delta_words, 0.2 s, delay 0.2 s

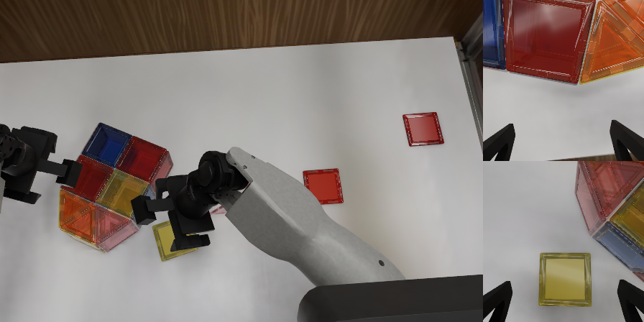R -134 901 223, -52 83 -21, -33 3 94, 89. L -372 871 318, 3 99 12, -25 13 -96, 82. Camera 1002, 0 93 36, 100 0 0

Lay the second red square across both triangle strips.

R right 3 up 3 away 11 cw 2 tipleft 1 open 1 L right 0 open 1
